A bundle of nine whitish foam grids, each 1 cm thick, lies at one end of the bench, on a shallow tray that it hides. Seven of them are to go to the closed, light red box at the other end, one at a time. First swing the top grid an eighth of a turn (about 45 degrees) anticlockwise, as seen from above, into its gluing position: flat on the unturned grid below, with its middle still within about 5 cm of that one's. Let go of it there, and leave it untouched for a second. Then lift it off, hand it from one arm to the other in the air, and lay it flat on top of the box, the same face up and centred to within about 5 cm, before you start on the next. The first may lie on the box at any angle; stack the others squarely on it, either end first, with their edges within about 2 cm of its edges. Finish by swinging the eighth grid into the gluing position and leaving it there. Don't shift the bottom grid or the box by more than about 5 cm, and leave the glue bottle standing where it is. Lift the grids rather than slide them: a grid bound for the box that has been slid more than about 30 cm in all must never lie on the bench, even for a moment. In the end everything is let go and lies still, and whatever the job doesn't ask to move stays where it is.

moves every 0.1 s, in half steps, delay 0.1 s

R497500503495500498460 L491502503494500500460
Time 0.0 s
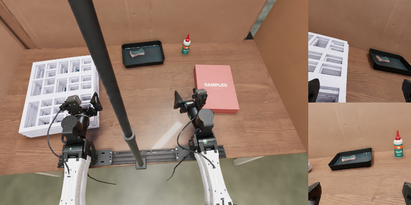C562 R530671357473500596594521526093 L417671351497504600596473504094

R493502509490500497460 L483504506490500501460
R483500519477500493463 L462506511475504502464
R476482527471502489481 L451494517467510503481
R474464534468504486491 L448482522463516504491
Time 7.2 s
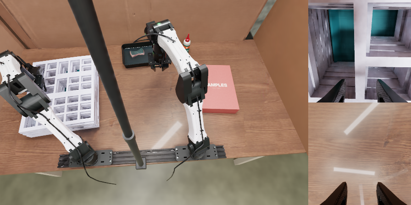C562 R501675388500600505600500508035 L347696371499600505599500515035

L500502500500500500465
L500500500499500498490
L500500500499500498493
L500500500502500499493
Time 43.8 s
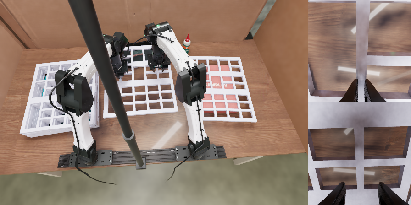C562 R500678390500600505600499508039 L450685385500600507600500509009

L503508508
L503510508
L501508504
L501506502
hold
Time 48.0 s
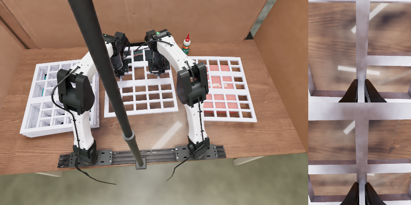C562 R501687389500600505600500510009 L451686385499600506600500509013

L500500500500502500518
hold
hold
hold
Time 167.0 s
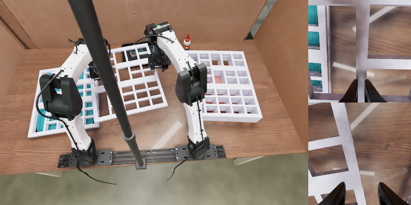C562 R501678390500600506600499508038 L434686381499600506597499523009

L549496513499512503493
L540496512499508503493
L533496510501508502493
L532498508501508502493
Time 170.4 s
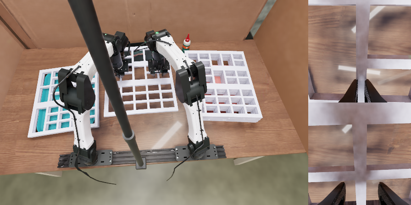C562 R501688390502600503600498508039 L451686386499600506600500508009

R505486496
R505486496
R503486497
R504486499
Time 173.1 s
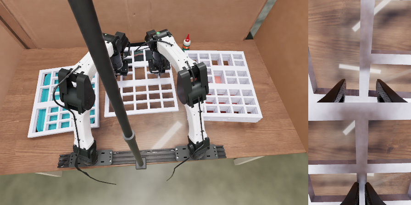C562 R501686389501600505600499509009 L450686384498600502600502508035

L507442519509500497500
R509500501 L498456518508500497500
R517500500 L487474513
R546500497 L459486510
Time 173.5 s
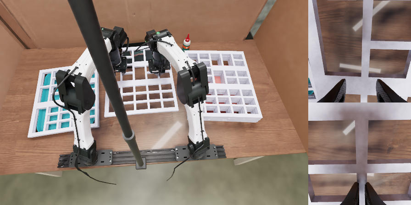C562 R501686390501600505600499509009 L450679384498600504600501508035

R572500494498502501492 L436490505
R588496493 L415490498
R589482495506500504492 L411494495
R586478491508498504492 L416498495504502499500
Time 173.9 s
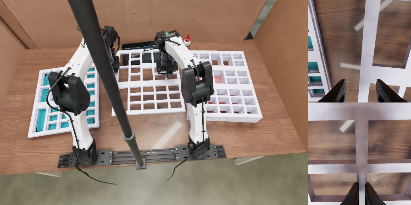C562 R515689389502600502600498505009 L438677383498600504599502510035

R583480490508496504492 L416502495
R583486490506496504492 L416506495
R583488490503496503492 L416508495
R581490489503494503492 L416514495
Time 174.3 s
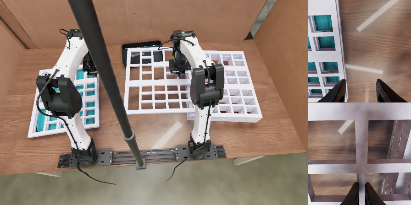C562 R530688389502600503600498502009 L423678381497600505599502512035

R579490490506494504492 L418518495501504497500
R579488490506494504492 L417524493
R579488490506494504492 L420528494
R549488489506494504492 L446520496
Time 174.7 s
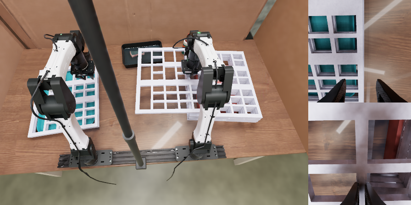C562 R543688388502600503600498501009 L411681379497600505599502513035

R547490490505494502492 L448522497501506497500
R554488492506494504492 L442526497
R544488491506494504492 L450520496
R552490492505496502492 L443524494
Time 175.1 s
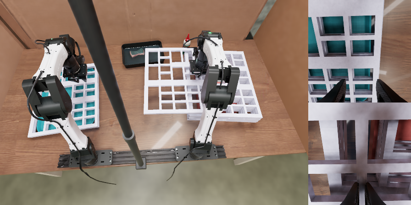C562 R555688387501600502600499500009 L400685378497600504599502512035

R557490493505496502492 L438530498503502497500
R545490495505496502492 L448528497
R554490496505496502492 L445534494
R557490499505496502492 L439540496
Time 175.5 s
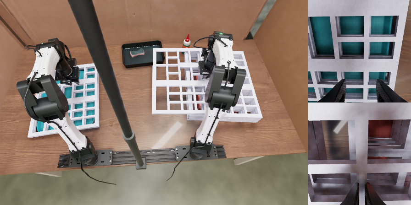C562 R562688386501600502600499499009 L392688377497600506599503513035

R547490503506496504492 L448538497
R554492503505496502492 L443546494496502495500
R558500501501496504492 L439556494494504494500
R545502501501496504492 L449552494494502494500
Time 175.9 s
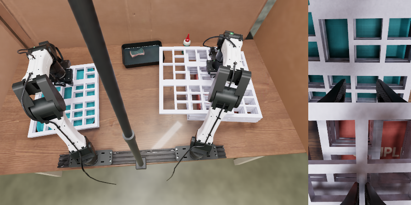C562 R573686386502600505600498498009 L381691375496600508599503513035

R553504501 L443554494494502494500
R559502499501496504492 L437552496496504495500
R547500501501496504492 L446546497498502494500
R552502499 L438542498
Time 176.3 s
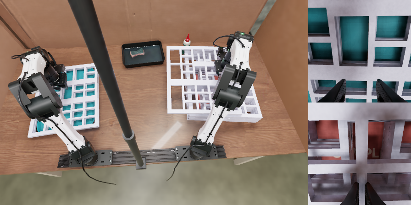C562 R584687386502600505600498496009 L372697373497600505599502514035

R559500501501496504492 L431540503
R547502503501496504492 L442536505
R555504500 L434532506
R559502501501496504492 L427524510
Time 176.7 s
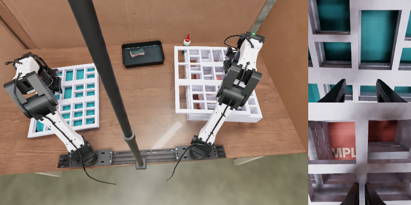C562 R593687385501600504600499496009 L364701371498600503599501514035

R546502503503496503492 L439520513
R546502499 L439522508
R542502500502496506492 L444520509
R544502504504498505492 L441520508503500497500
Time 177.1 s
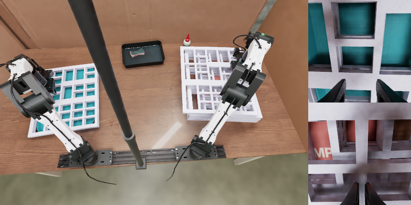C562 R601687385502600505600499496009 L356702371497600505599502514035

R534504501 L453518504
R524508502 L463518504
R518510504 L468516507
R514512504 L471516508
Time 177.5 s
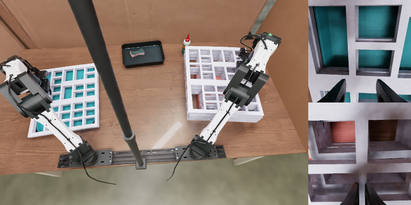C562 R607687385501600505600499495009 L349703370497600505599502514035

R507516502 L479516507
R503516501 L486516507
R498520501 L488514508
R498526501 L488514508
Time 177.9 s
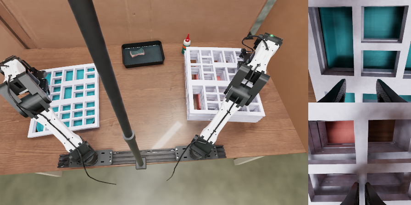C562 R609688385501600505600499496009 L348703370497600505599502514035

R495532498 L488516508
R494526496498498505492 L491514505
R494518496 L495508504
R494514496 L498502505
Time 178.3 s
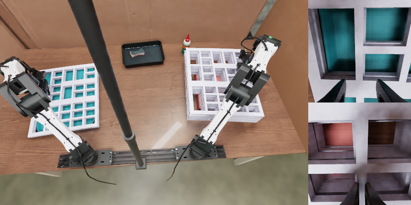C562 R609690385501600505600499496009 L347705370499600505599500514035

R494514496 L497498503
R494514496
R494514496
R495510498
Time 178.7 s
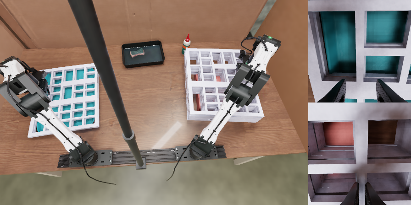C562 R608691385501600504600500496009 L347704371499600506599500514035

R498506501
R497504499
R497504499
hold
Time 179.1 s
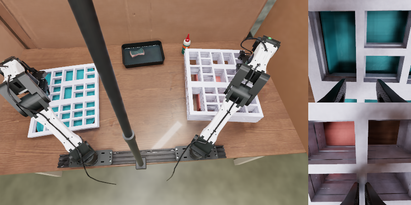C562 R608692385500600505600500497009 L347705371499600506599500514035

hold
hold
hold
R499500498501500502531
R499500498501500502531
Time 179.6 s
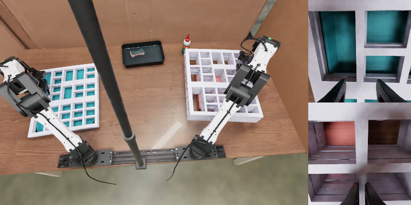C562 R608692385499600505600501497019 L347705371499600506599500514035

R500498500500500500520
hold
R503498501
R503498501
R503484501 L500514500
R503474501 L499524498
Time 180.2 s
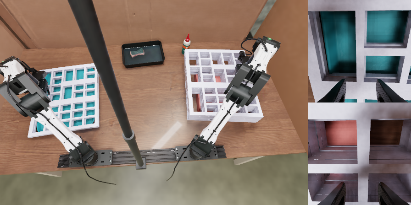C562 R608692385498600505600502497038 L346705371499600506599500514035

R506466504 L501534496
R508474510 L507532489
R507480508 L512534485494500496500
R506482506 L510532486495500498500
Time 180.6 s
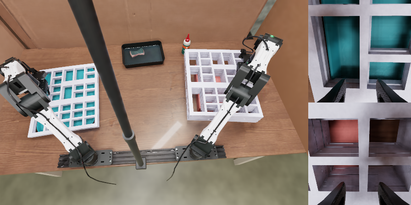C562 R608688385498600505600502497038 L345707372498600508599501514035

R506480506 L511532488495500498500
R506478506 L512534485494500496500
R506478506 L510534486494500496500
R506480506 L512532485494500496500
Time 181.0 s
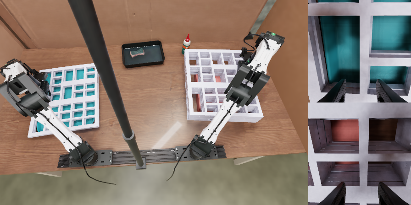C562 R607685385498600505600502497038 L345710372498600508599501514035

R506486506 L511526488495500498500
R506492506 L511520488
R506496504 L511518488
R506496504 L513516487495500498500
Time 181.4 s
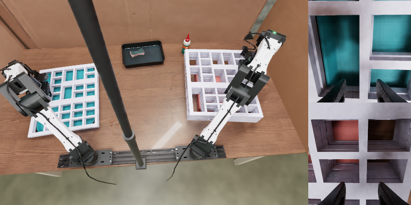C562 R608684385498600505600502497038 L345711372498600508599501514035

R506496504 L513516487495500498500
R506496504 L511516488
R505496502 L507510491
L502504495
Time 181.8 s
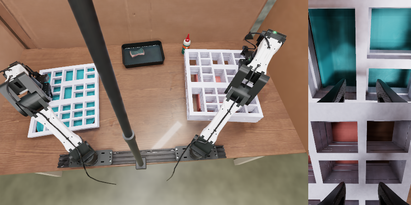C562 R608684385499600506600501497038 L346713371499600506599500514035

hold
hold
hold
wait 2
R485486480500502500540 L501498502500500500465
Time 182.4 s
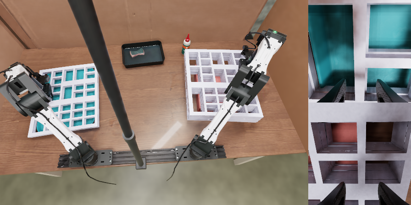C562 R608684385499600506600501497038 L347713370499600506599500514035

R471472459500502500540 L501498502500500500465
R456458439500500500533 L501498502500500500490
R455434437507500495516 L501498502500500500493
R471440459511500494507 L500498500500500500493
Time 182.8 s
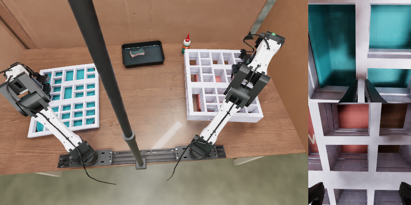C562 R604683379496600501600504497089 L347713370499600506599500515009

R486462479509502495500 L500498500500500500493
R492486490 L500486500
R493496492 L501474502
R494494494 L497464499501496502493
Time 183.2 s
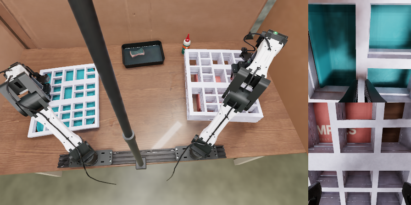C562 R602678376499600504600502497093 L347713370500600505599500515009

R495492493 L495458498503490501493
R496490495 L496462489503474503493
R497486499 L499464479504460505493
R497490499 L503468467504448505493
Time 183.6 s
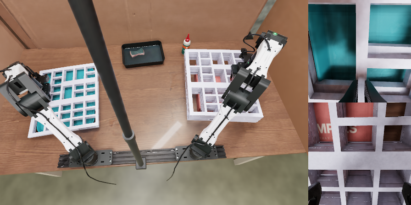C562 R601678375499600504600501497093 L348712369501600503598498519009

L504470463504442505493
L505472465506440506493
L509474465506440506493
L514476466504440505493
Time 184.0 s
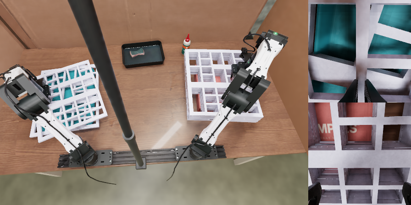C562 R601677375499600505600501497093 L350711363500600503590499543009

L514476468504438505493
L516482471504438505493
L516488473505438507493
L512496479504448505493
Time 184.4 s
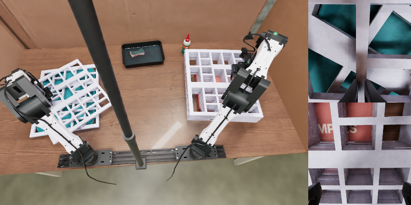C562 R601677375499600505600501496093 L354711357498600501575500566009

L510502486504460505493
L504502492504474505493
L502504493501484504493
L500500494501488502493
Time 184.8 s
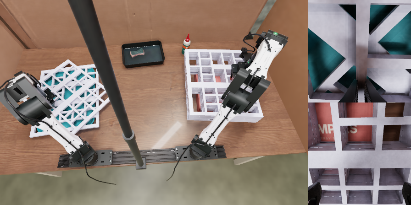C562 R601677375499600505600501496093 L355713355496600503562500578009

L500498494501492502493
L502496493501492502533
L502496495501494502533
L501494496501494502520
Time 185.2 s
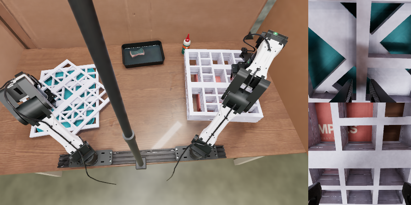C562 R601677375499600505600501496093 L355713355496600502561501580040

L501494497
L502494499
L502494499
L501482502
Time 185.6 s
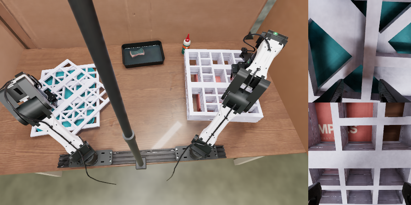C562 R601677375499600505600501496093 L356713354496600502559501581040

L499470503
L496454506
L493440509
L499436503506500506540
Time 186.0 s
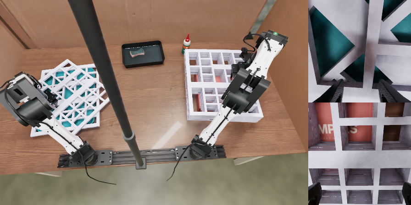C562 R601677375499600505600501496093 L357711352498600500559502581040

L506440494507500508540
L514452485506500506531
L514476485501502502514
L518488483497502499506
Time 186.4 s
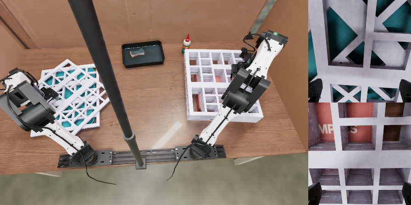C562 R601677375499600505600501496093 L358702351494600504559501581090

L518492483
L519486483
L514484487
L513488487
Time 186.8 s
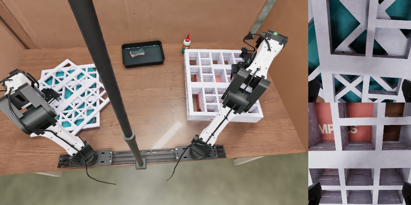C562 R601677375499600505600501496093 L361700348494600503559501581093

L513490487
L513490487
L513490489
L508492493
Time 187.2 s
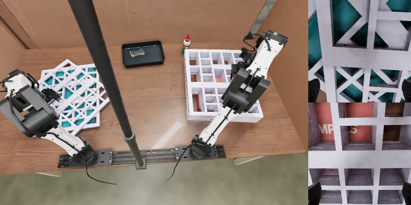C562 R601677375499600505600501496093 L363699347494600503559501581093

L505496496
hold
L503500497
L503500497
hold
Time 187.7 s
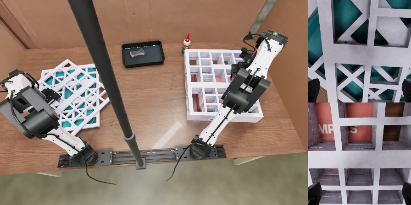C562 R601677375499600505600501496093 L363698346494600503559501581093

hold
hold
hold
hold
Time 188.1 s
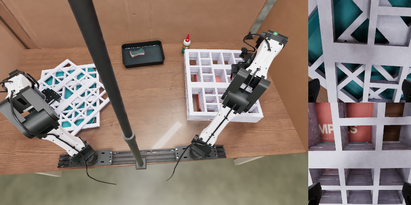C562 R601677375499600505600501496093 L364698346494600503559501581093

hold
hold
hold
hold
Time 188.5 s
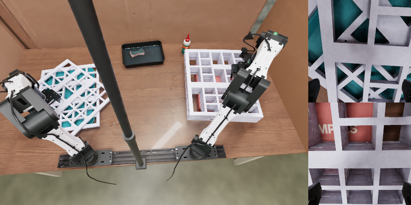C562 R601677375499600505600501496093 L364698346495600503559501581093

hold
hold
hold
hold
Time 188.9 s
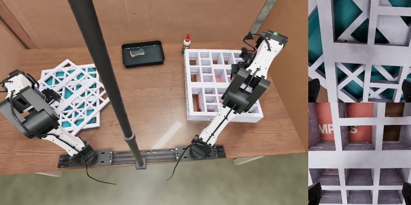C562 R601677375499600505600501496093 L364698346495600503559501581093

hold
